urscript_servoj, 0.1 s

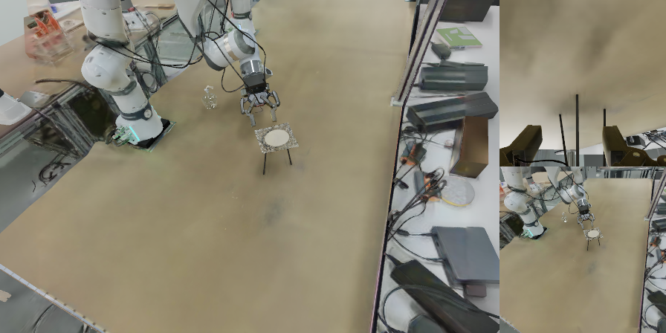R joints 20 21 13 -130 -74 120 -30, 520 121 87, 45 -64 -63, 84 54 4, 64. Camera 858 -592 752, -34 56 -75, 91 40 -11
servoj([0.3448, 0.3740, 0.2262, -2.2748, -1.3000, 2.1028, -0.5270])
rq_move(0)

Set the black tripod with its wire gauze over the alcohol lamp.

servoj([0.3439, 0.3562, 0.2263, -2.2921, -1.3287, 2.1131, -0.5346])
